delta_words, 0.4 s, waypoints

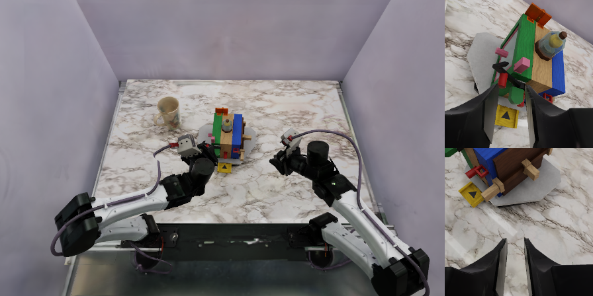R 192 783 405, -63 42 66, 72 0 69, 21. L -49 764 431, 4 21 98, 86 -51 7, 32. Camera 951, 1 87 50, 100 -1 0

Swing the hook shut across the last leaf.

R right 0 L left 7 down 24 near 2 tipnear 3 cw 1 tipleft 4 close 1
